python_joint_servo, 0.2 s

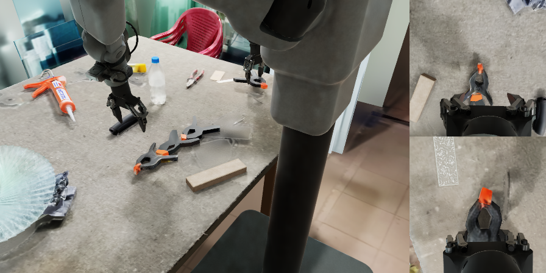R joints 48 42 -146 78 -27 31 -7, 413 -490 37, -1 0 -100, 32 95 -1, 63. L joints 120 56 -51 -100 116 -15 -31, 440 205 163, 1 -18 -98, 100 5 0, 89. Camera -266 825 772, 48 -66 -58, -81 -58 0
right.servo_j([0.833, 0.736, -2.544, 1.355, -0.467, 0.545, -0.124])
right.gripper.move(0.063)
left.servo_j([2.102, 0.977, -0.893, -1.741, 2.031, -0.264, -0.542])
left.gripper.move(0.089)

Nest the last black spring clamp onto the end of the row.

right.servo_j([0.932, 0.721, -2.578, 1.401, -0.469, 0.573, -0.147])
right.gripper.move(0.048)
